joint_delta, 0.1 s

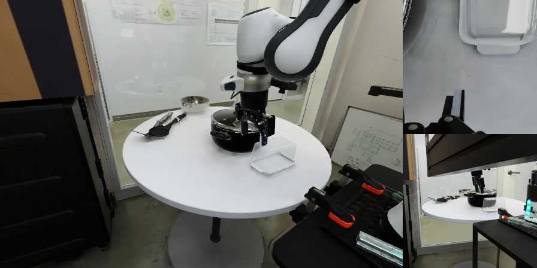R joints 7 3 10 -149 -17 148 -52, 407 109 140, 0 -18 -98, -100 10 -2, 80. Camera 44 552 423, 74 -50 -44, -55 -83 2

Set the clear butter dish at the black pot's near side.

R490500511504514487482500
